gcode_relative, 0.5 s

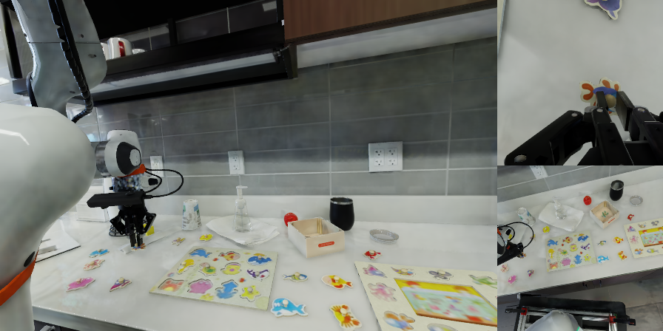R 360 297 67, 0 0 -100, -50 87 0, 13. Camera -8 -313 352, 88 46 -11, 46 -89 -7

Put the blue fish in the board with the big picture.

G91 G1 X6.6 Y-74.5 Z1.3 A0.5 B1.3 C3.6 S0.3
